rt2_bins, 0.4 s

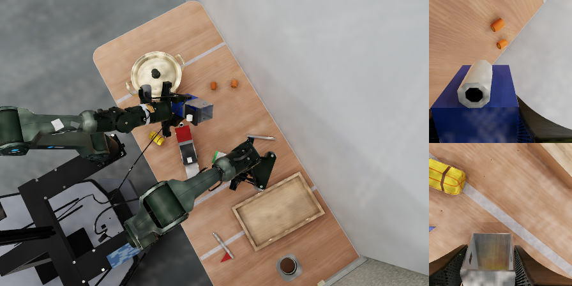R 355 -121 53, 2 2 -100, -77 -64 -3, 42. L 292 115 142, 84 -5 -55, 45 64 63, 48. Camera 213 -201 1102, 10 18 -98, 87 -49 0

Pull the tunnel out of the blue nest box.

0 130 125 118 129 128 129 160 128 128 128 128 128 128 246
